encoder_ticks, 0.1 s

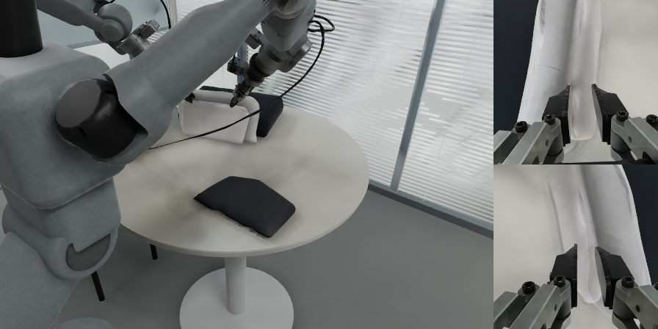R joints -114 -65 62 85 82 7 -43, 545 -6 143, 10 61 -79, 97 12 21, 18. L joints 98 42 -55 -116 -89 17 12, 500 127 140, 43 -45 -79, -86 -46 -20, 18. Camera -289 -696 635, 66 51 -55, 61 -79 0
747,1303,2749,3011,2979,2128,1554,18,3167,2523,1425,730,1033,2236,2187,18

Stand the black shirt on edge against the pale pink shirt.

761,1310,2750,3027,2980,2124,1548,25,3150,2517,1424,720,1029,2244,2191,25
